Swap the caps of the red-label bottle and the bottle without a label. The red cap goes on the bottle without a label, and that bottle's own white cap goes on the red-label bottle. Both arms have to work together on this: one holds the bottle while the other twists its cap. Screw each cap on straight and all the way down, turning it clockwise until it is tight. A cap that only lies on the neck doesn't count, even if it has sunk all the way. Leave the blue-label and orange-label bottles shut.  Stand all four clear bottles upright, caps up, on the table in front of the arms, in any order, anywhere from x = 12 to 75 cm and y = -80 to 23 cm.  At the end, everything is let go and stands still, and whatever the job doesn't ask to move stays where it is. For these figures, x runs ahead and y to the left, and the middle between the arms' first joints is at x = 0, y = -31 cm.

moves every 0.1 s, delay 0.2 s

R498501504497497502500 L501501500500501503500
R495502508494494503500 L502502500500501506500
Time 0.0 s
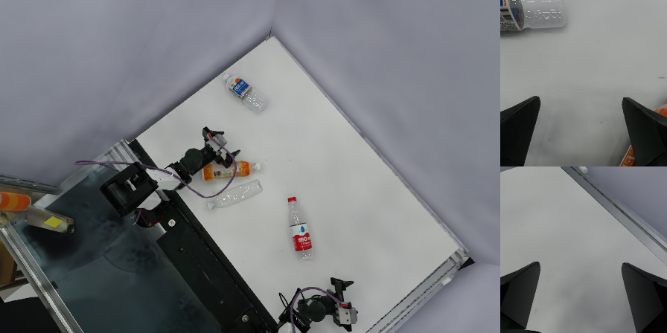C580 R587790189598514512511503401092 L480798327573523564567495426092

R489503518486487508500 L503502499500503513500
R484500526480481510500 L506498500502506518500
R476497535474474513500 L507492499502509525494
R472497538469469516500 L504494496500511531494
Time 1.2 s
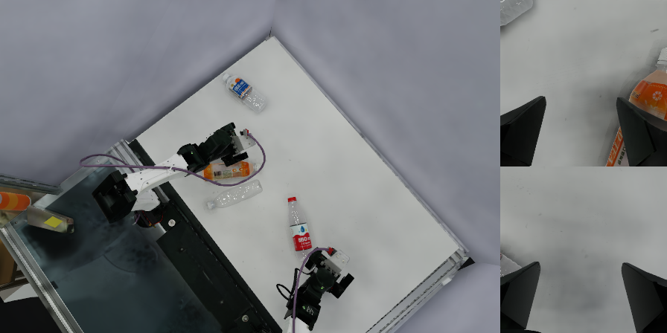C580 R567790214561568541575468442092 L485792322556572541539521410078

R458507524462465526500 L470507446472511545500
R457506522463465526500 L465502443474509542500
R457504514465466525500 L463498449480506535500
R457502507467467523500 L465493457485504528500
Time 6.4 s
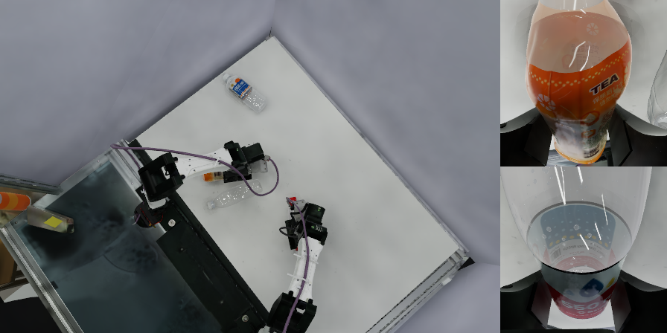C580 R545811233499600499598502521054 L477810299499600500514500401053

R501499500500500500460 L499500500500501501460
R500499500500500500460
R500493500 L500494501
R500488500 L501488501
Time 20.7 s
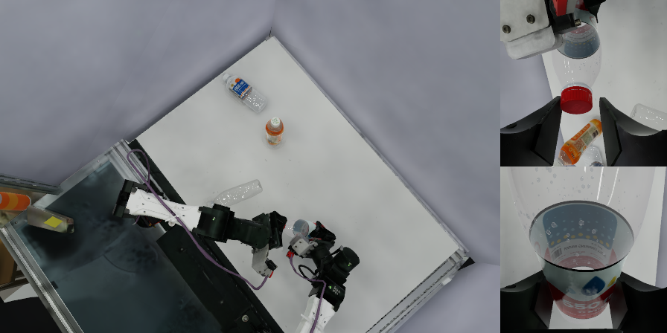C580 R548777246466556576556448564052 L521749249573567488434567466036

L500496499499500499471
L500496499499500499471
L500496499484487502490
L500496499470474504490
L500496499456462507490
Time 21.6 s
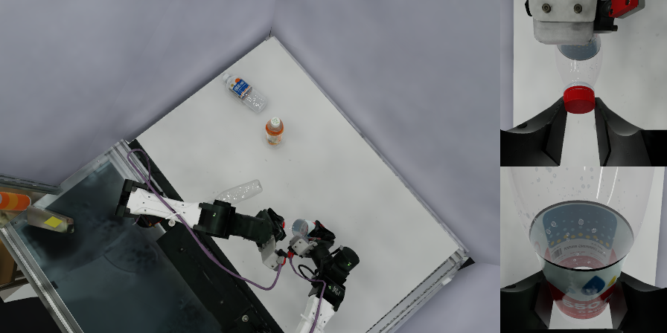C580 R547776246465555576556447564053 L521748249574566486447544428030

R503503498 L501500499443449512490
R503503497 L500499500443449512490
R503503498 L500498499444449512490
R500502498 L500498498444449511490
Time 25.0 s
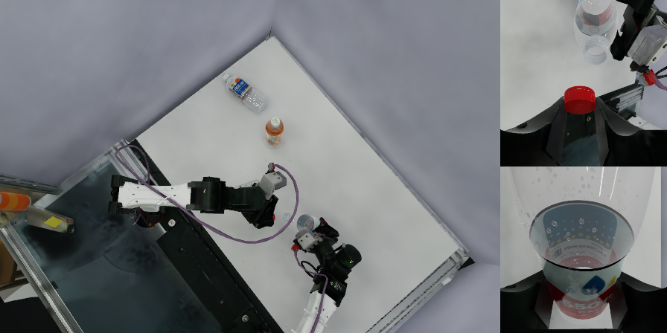C580 R552780251469552580567452557052 L512747255568572492554442439030

R547491584523523531490 L450573549502494533490
R546481587527520531490 L451575548501496532490
R543476586529517531490 L452575547500498531490
R535478574527512528490 L453574546499500530490
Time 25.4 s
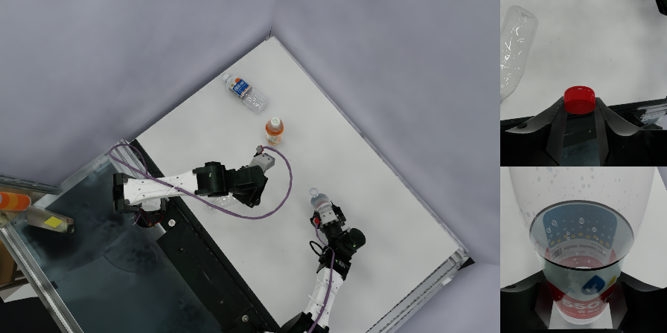C580 R563792269476538589590473535052 L501764272548588501575460447030

R529482562525509525490 L453572545498501528490
R520487542520506518490 L453570544498502527490
R514491529517504511490 L453568542497503525490
R508490518513503505490 L460562535498504521490
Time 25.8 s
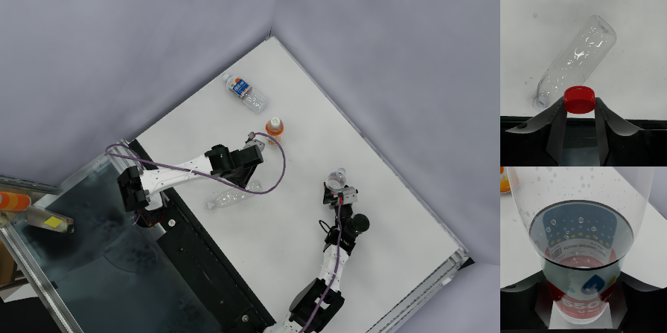C580 R573796288481516597598496520052 L489784287523597502586481452030

R506488514511502501490 L467556528498504517490
R506485511509502499490 L477546517499505512490
R506484510508502498490 L484538509499504508490
R506485510507502498490 L488529503499504505490
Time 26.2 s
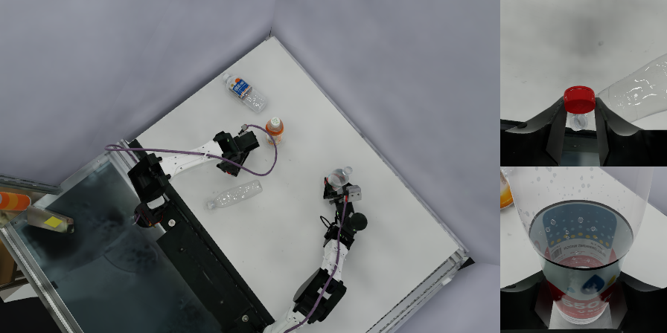C580 R574799292481507598598503518052 L479801299504600500588497453030

R506486509507503497490 L490523500498503504490
R506487509506503497490 L491516499498502503490
R506488509506503497490 L490513499498501504490
R506489508505503498490 L489511498497501504490
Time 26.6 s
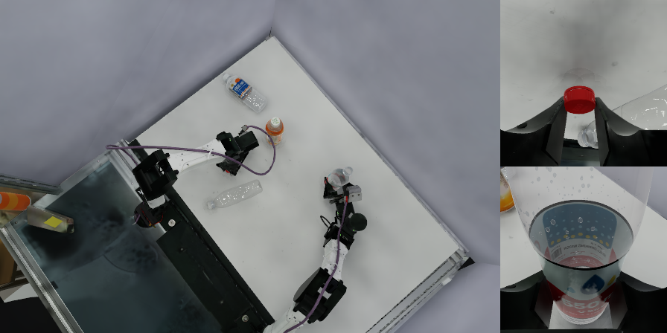C580 R574798292481506598598503519052 L478807300502600501587499451030

R505492506503502499490 L488510497497501505490
R505496503502503500490 L487510496497501505490
R504499501 L487510495497501505490
R503501500 L488509496497501505490
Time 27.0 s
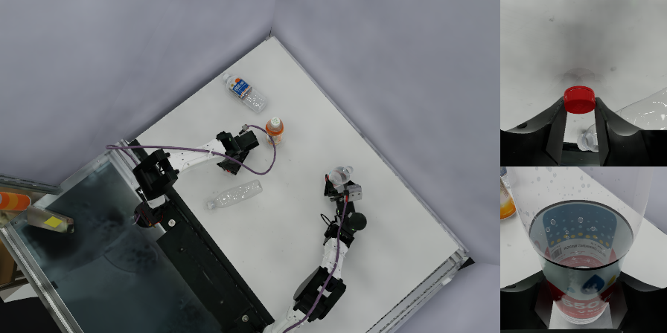C580 R574795294481502598598500519052 L479808301503600502587498451030

R501503499 L493506498498501504490
R500503499 L496502499
R499503499 L498499499
R499503499 L500498499
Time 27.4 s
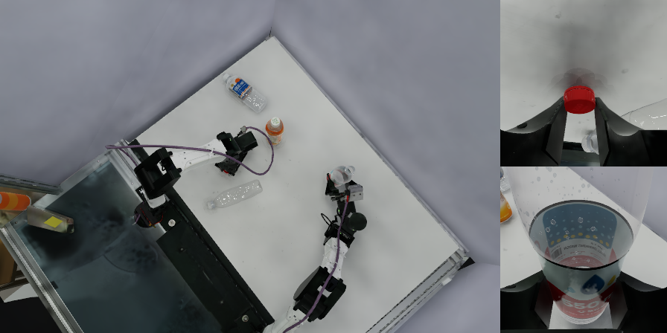C580 R576794295483500599599500517052 L476811300499600499587501450030

R499503499 L500498499
R499503499 L500498499
R499503499 L500498500
R499503499 L500498500
R499503499 L500498499
R499503499 L501498500
R499503499 L501498500
R499503499 L501498500
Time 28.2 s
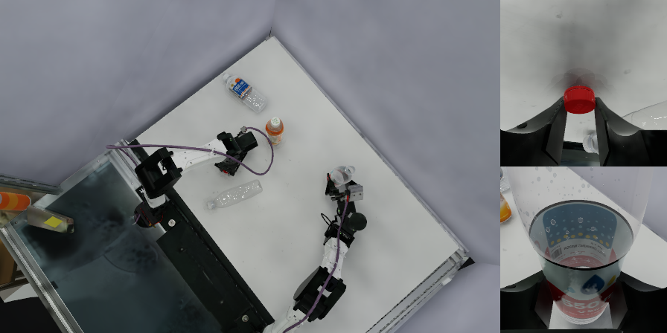C580 R576794295484500599599500516052 L476811300498600499587501450030

R499503499 L502498500
R499503499 L502498500
R499503499 L502498500
R499503499 L502498500
R499502499 L502498501
L502498501
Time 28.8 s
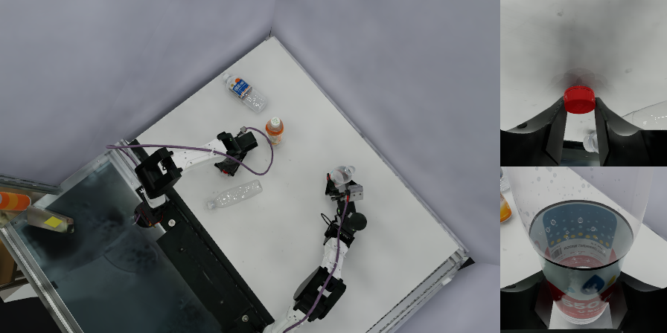C580 R576794295484501599599500516052 L475811300498600499587501450030

L502498501
L502499501
hold
hold
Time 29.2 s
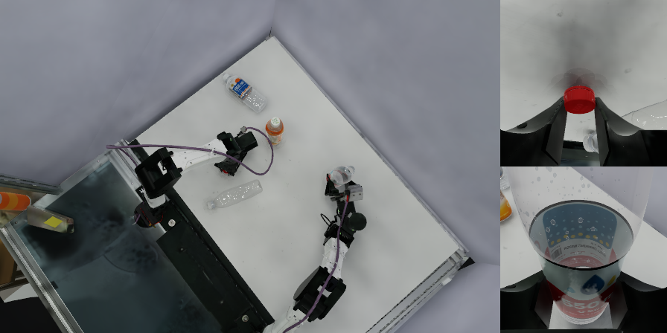C580 R575795294484501599599501516052 L475811300498600499587501450030

hold
R500500500 L501501500
R500502500 L501502500
R500505500 L501505500
R500508500 L501508500
R500511500 L501510500500500499506
R500512500 L499512500
R500509500 L498512500500500500509
R501505501501499498490 L497512498
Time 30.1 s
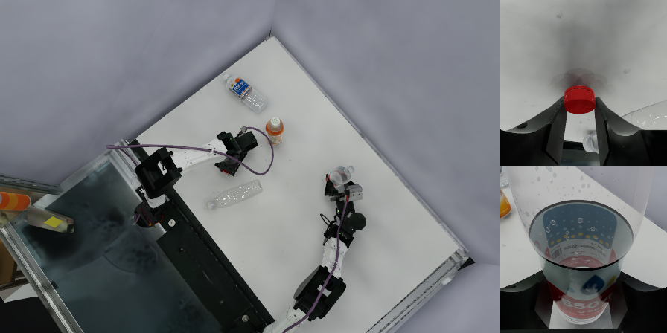C580 R575797294484502599599502516052 L476811300499600499587501450030

R501502501501499498514 L496510497499500501516
R501502501501500498506 L496508497499500501515
R501503501501500498510 L496500497499500501518
R501503501 L496491497499500501507
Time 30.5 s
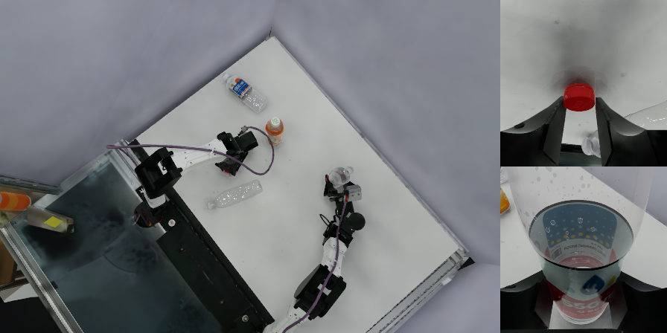C580 R575799294484502599599502516057 L477811301500600500587500450039

R501503501501500498514 L497478501499498501505
R501503501501500498513 L500465506500496499500
R501501500501500498527 L506460521502487496506
R502497499502500498519 L507463535504479495506
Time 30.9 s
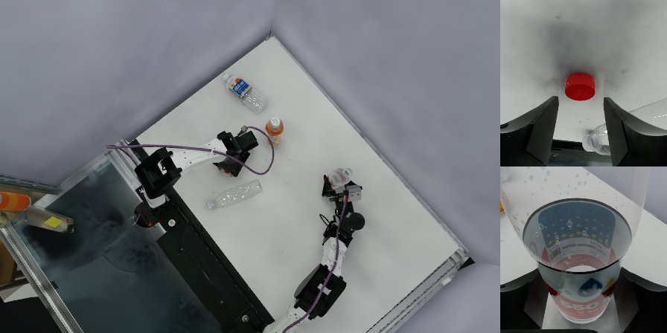C580 R575800294484503599599502516069 L477809301499600500587501450051

R503492491502500498513 L508473555505467494515
R505491482 L510482569507459494511
R507491465 L512490578508453494518
R510481452 L514498582508451494511
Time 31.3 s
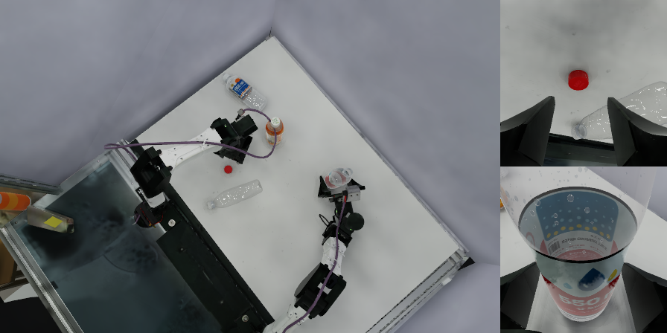C580 R575802294483503599599502517092 L481795313508599507594495468063

R512465446503500498500 L515500582508450494517
R510450447504501498500 L518498584509450492510
R489449462498502504500 L519496587510449490512
R467452476491503510500 L518497587510449490506
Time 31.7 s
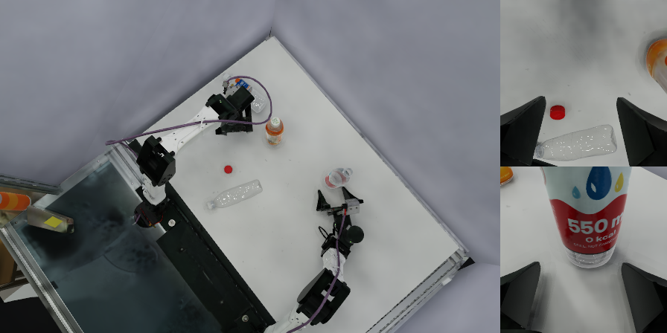C580 R575808279484508598599507515092 L486791337510597521599487512083

R444461489481507518500 L514499582509452490500
R427472498472511524500 L511502576508454490500
R419485501464516528500 L505506557505463492500
R420498499458521530500 L500508543503471494500
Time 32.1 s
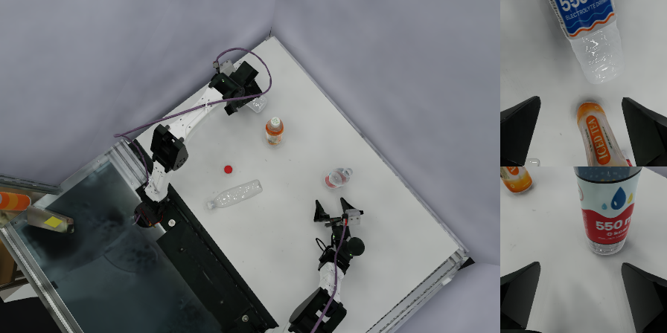C580 R566796272486515598598516512092 L495786363510592537581471551091

R426507496454527529500 L495511524501481498500
R432505496453532526500 L494512514500488500500
R434494499456537521500 L493514508499493502500
R434486498459540516500 L494514507499495502500
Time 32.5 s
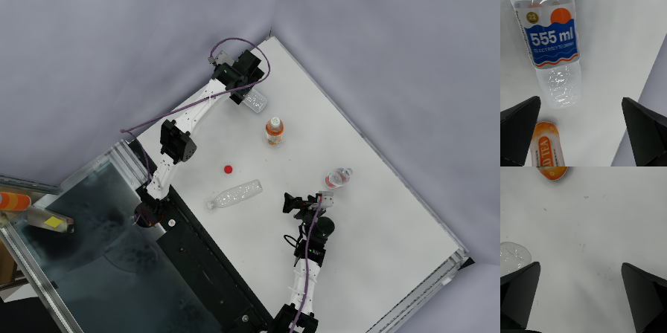C580 R537793276488545588592539492092 L497784375507590543563462568091

R434487495463544511500 L495514507499496502500
R435497492464546506500 L495514507499497502500
R437514482466549501500 L496513507499498502500
R439520474468550495500 L496509505
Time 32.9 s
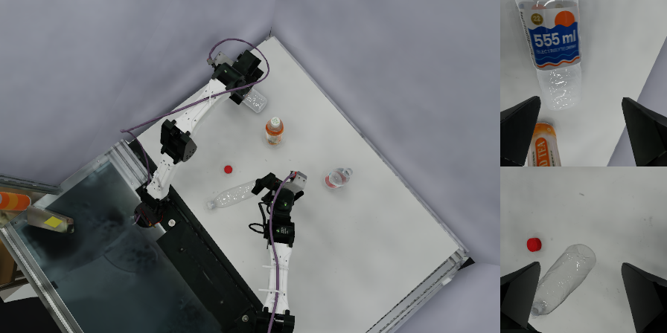C580 R511785284500570572579544457092 L497785375505590543561463570091

R448519464476548489500 L498503504
R458512461483545484500 L500498501
R479507460489537483500 L501496500
R495500466493530483500 L502497500
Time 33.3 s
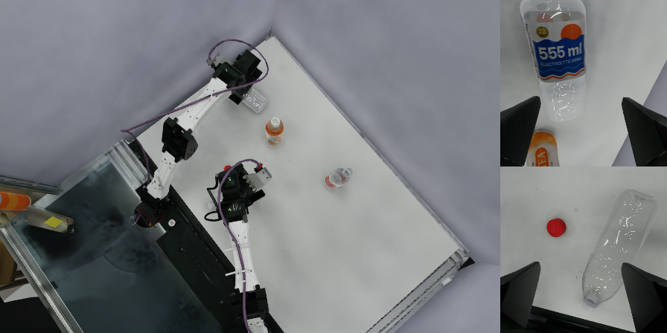C580 R483790284521585548559528424092 L495788377502591542560465572091

R513497472495522486500 L502497500
R523492480497517488500 L502497500
R525491485498512491500 L501498499
R521490490499508492500
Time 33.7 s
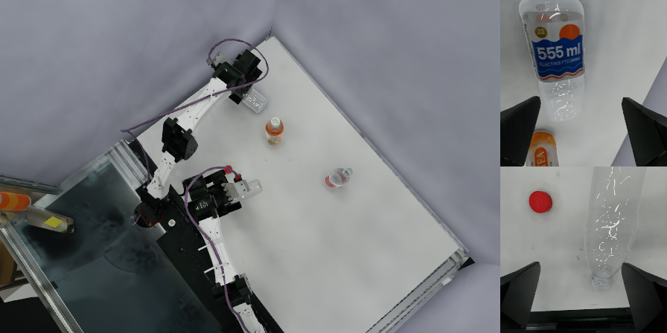C580 R472794278538585536543518412092 L495788377503590542560465572091

R518491493500506494500
R517491494500505494500
R514492494500504495500
R512493495500503496500
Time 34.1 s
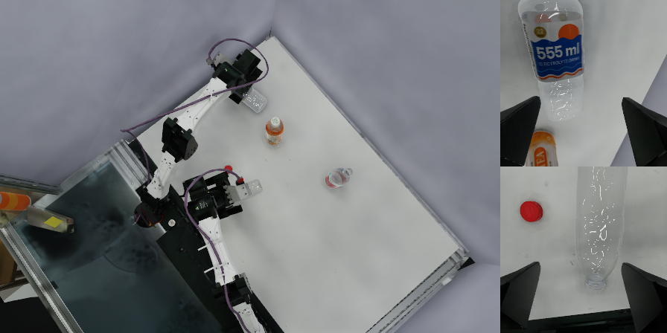C580 R474793276543584533539516409092 L496788377503590543560464572091

R508493497
R504494498
R501494499
R499495500
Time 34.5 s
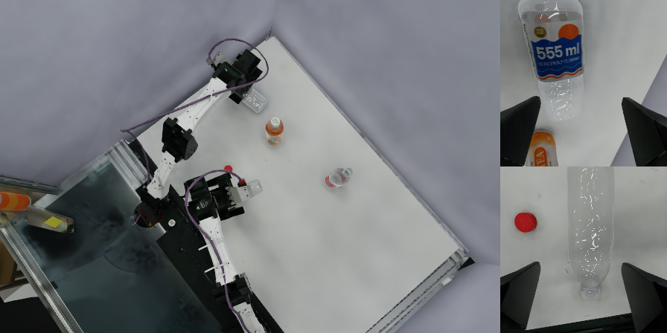C580 R478793275548582531537514408092 L496788377503590543560464572091

R498495500
R498495500
R498495500
R498495500
R498496500
R498498500
hold
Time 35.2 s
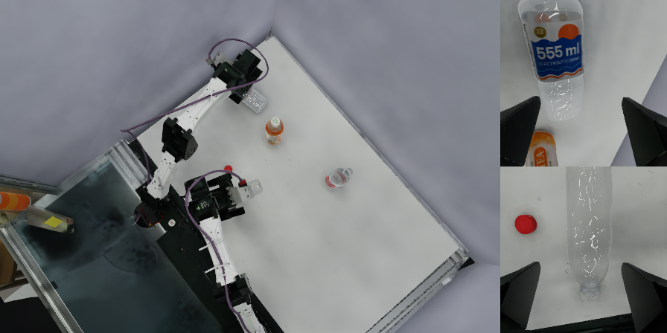C580 R478792275548582531536514408092 L496788377503590543560464572091

R499503500
R499503500
R499503500
R499503500
R499503499
R499503499
R499502499
hold
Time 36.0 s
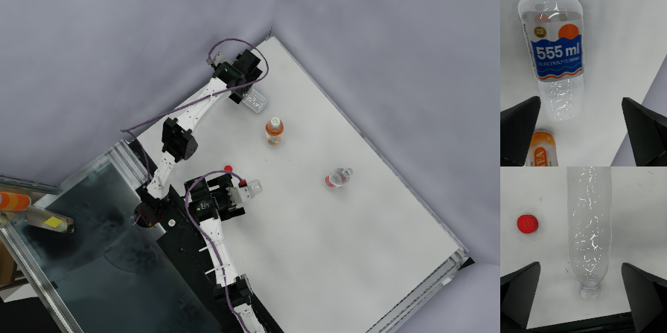C580 R478791275548582532536514408092 L496788377503590543560464572091

R498499501
R498499501
R497503501 L500505500
R497507501500499500500 L500509499499500501500
R495516500500499499500 L501519500497500502500
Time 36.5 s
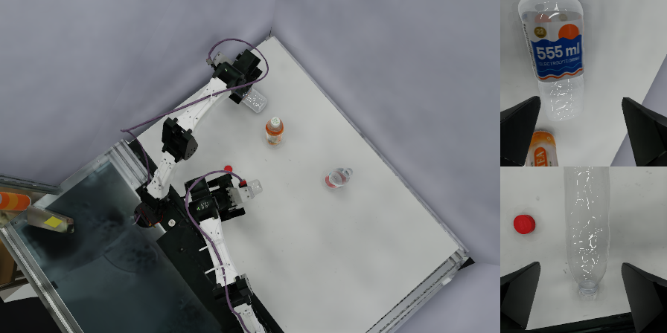C580 R478792275548582531536513408092 L495788377503591542560465572091

R494524499500498498500 L504522502497500502500
R494531500500498497500 L504534503495500504500
R494533502501499497500 L504546502493500505500
R494530505502499498500 L503552502492500506500
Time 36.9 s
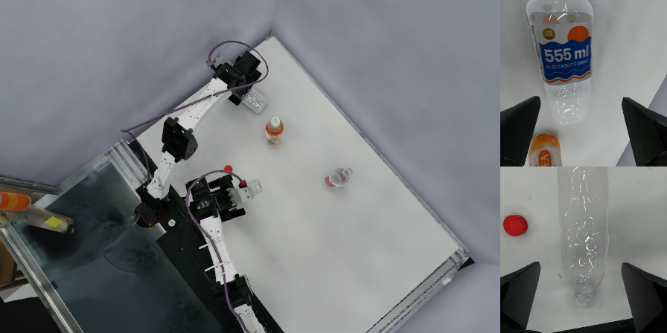C580 R479798274549582529537511408092 L495791376501592540561467572091

R496529505502499498500 L500550500492500506500
R498525504 L501537500494500505500
R499521503501500497500 L502526501496500503500
R500514503501500497500 L502516501497500502500
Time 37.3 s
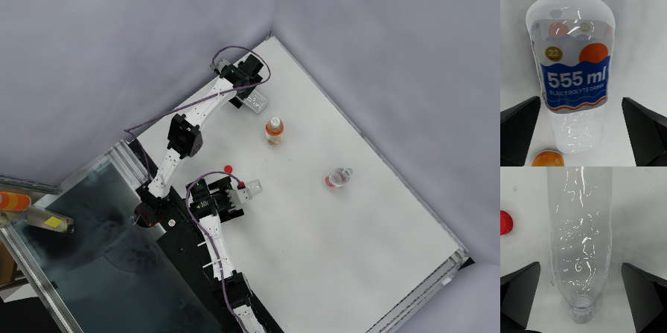C580 R477806273549582529538510408092 L495803376496594534562476574091

R500510502500500497500 L501513500
R501510500499500497500 L500512500
R501511499499500496500 L500513499
R501511499498500496500 L500514499
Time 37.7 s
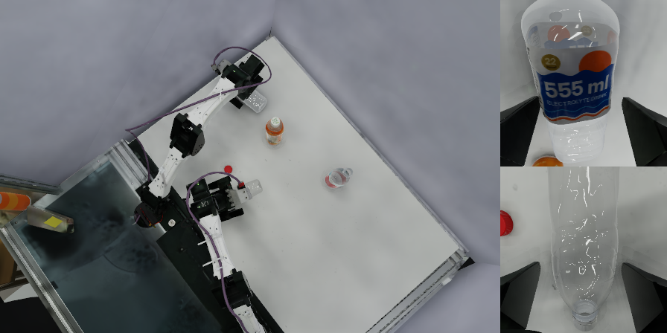C580 R477808274548582531538512408092 L495805377495594533562477575091

R501511499498500496500 L501515499
R501510499498500497500 L500514499
R501510500 L500509499
R501507500 L500502500
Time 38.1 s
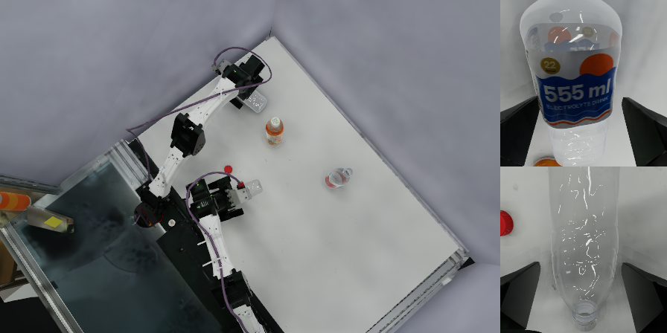C580 R477808274549582531538512408092 L495807377494595532563478575091

R501503501 L501497501
L501497501
R500497501
hold
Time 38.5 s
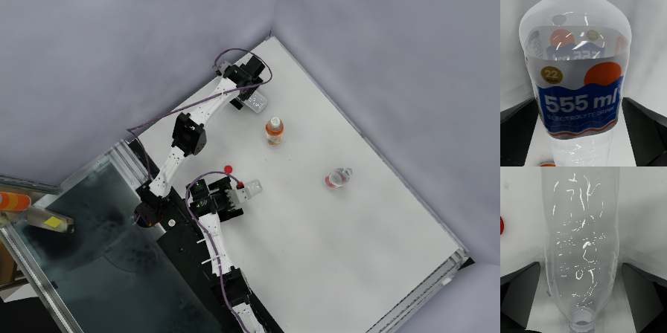C580 R477811274550581530538510408092 L495808377494595531563480575091

hold
hold
R500500499500500500460 L500500500500500500460
R500500499500500500460 L500500500500500500460
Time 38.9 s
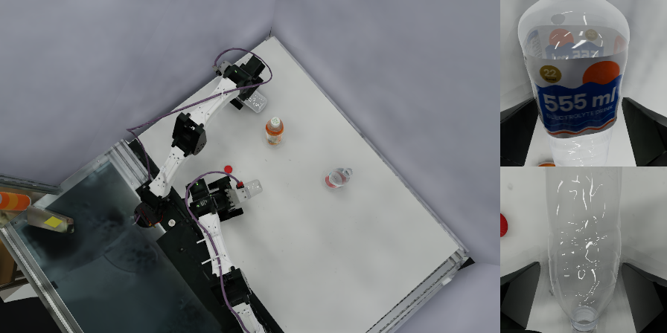C580 R477810275550581530538511408092 L495808377494595531563479575091

R500500499500500500460 L500500500500500500460
R500500499500500500460 L500500500500500500460
R500500499500500500460 L500500500500500500460
R500500499500500500460 L500500500500500500460
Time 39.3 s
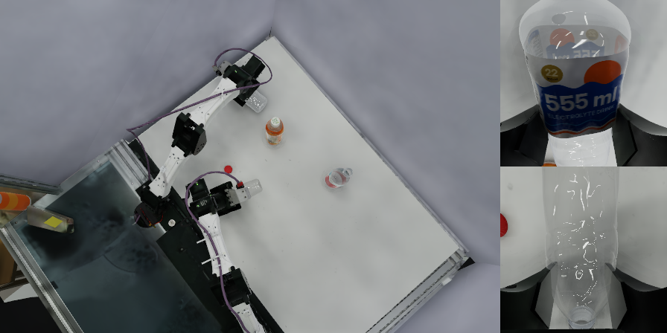C580 R477810275550581530538511408052 L495808377494595531563480575059

R500500499500500500460
R500494499 L500494500501500499490
R500489499 L500488500502500498490
R501475500 L501474501505500497490
R501462502501501501490 L502460501507501495490
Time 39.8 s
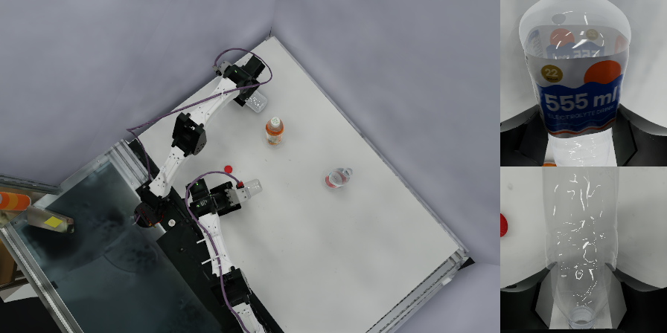C580 R477810275550581530538510408052 L495808377494595531563479575059

R508448504502503507490 L506449505513506494490
R518446501501505512490 L511438510520512492490
R533449497499509522490 L520438517529520492490
R545445497500513531490 L528443524536527492490
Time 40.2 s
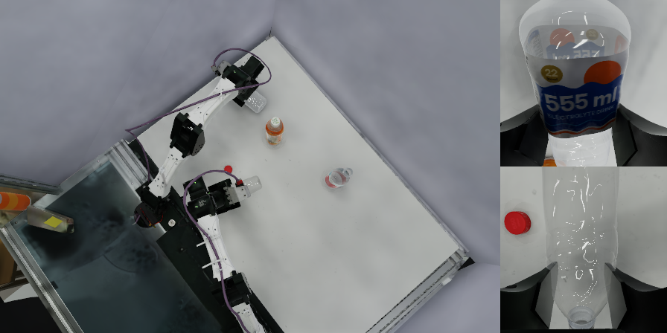C580 R476800277549581533538514409052 L495805376495594532564478574059

R553435499505516540490 L535452531542531494490
R551426500510517545490 L539459536546533496490
R543427497514515547490 L542458540550532497490
R535435494515514548490 L544453541554531497490
